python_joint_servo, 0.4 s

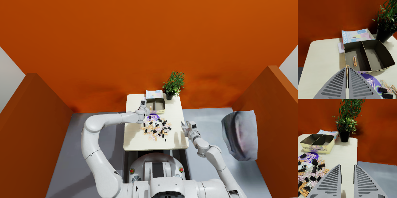R joints -89 -38 9 -144 65 -57 -35, 534 -229 128, 84 11 -53, 14 -99 1, 35. L joints -36 36 130 -103 -132 1 42, 692 88 114, 68 -11 -73, -15 -99 1, 4. Camera -81 60 1238, 62 0 -79, -2 -100 -1
right.servo_j([-1.546, -0.665, 0.157, -2.514, 1.142, -0.993, -0.617])
right.gripper.move(0.035)
left.servo_j([-0.625, 0.630, 2.263, -1.803, -2.305, 0.015, 0.733])
left.gripper.move(0.004)

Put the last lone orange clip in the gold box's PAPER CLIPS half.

right.gripper.move(0.036)
left.servo_j([-0.528, 0.401, 2.180, -1.478, -2.418, 0.084, 0.732])
left.gripper.move(0.001)
